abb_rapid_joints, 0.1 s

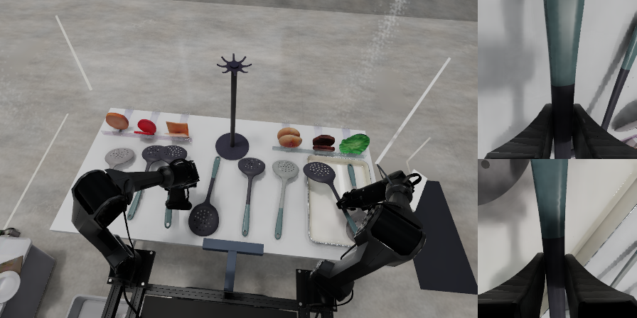R joints -32 95 -56 23 66 103, 253 -375 92, 8 38 -92, -53 80 28, 15. L joints -39 97 -50 34 60 112, 258 227 77, 20 45 -87, -21 89 42, 14. Camera -133 -40 913, 54 4 -84, 11 -99 3
T_ROB_R: MoveAbsJ [-31.9,94.6,-55.7,23.2,65.6,103.3], vmax, fine, tool0;
T_ROB_R: g_MoveTo 14.8;
T_ROB_L: MoveAbsJ [-38.7,96.6,-49.7,34.0,59.6,111.6], vmax, fine, tool0;
T_ROB_L: g_MoveTo 13.8;

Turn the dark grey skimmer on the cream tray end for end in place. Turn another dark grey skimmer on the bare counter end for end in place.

T_ROB_R: MoveAbsJ [-34.2,101.5,-57.0,33.7,64.2,114.7], vmax, fine, tool0;
T_ROB_R: g_MoveTo 0.0;
T_ROB_L: MoveAbsJ [-35.9,99.9,-44.8,40.5,45.8,117.1], vmax, fine, tool0;
T_ROB_L: g_MoveTo 0.0;
